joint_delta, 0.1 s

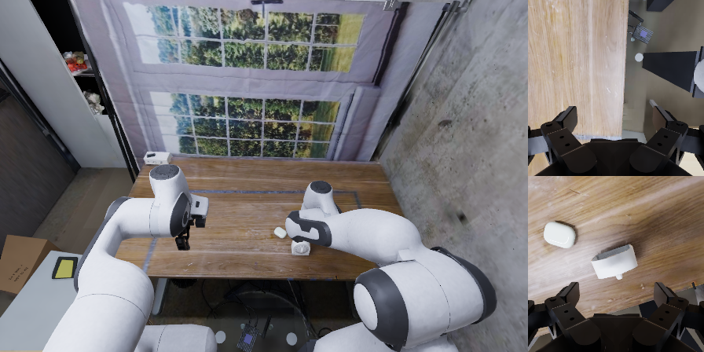R joints 14 -8 -5 -151 -1 142 -14, 416 -182 152, -1 0 -100, -35 -93 0, 85. L joints 1 -41 0 -153 1 112 44, 331 259 308, 0 1 -100, -100 -3 0, 85. Camera -87 29 1090, 67 -3 -74, -1 -100 3

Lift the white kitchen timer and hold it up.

R508541493505502541410500
